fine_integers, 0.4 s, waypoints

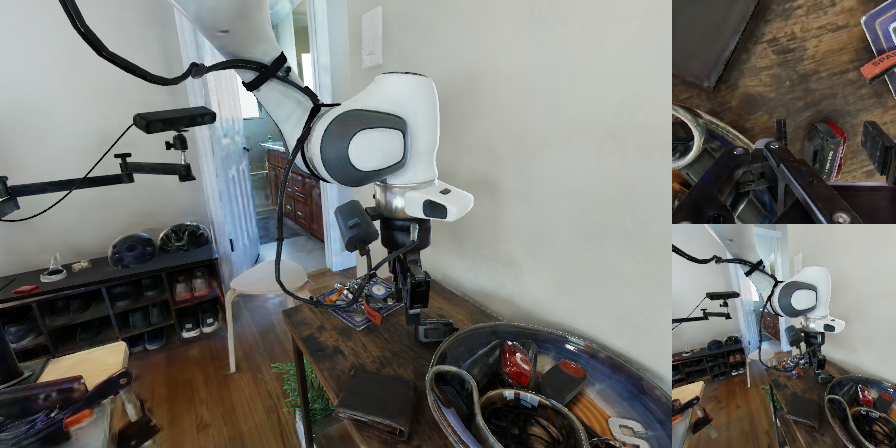R 583 3 80, 2 0 -100, 36 93 1, 59. Camera 299 -366 389, 39 86 -33, 90 -43 -6
58262,307,8017,5651,30729,37,5870

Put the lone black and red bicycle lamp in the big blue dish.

63433,126,7034,6382,30850,35,5903
